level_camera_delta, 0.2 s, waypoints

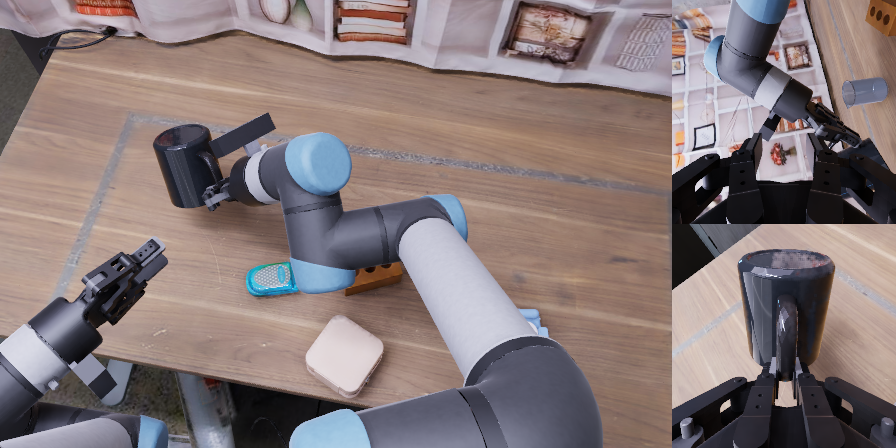R -181 882 498, -57 76 30, 70 26 66, 11. L -232 749 324, 65 9 76, -16 99 3, 40. Camera 1045, 0 90 45, 100 0 0

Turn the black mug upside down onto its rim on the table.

R485553514529485495489 L500500500500500500501
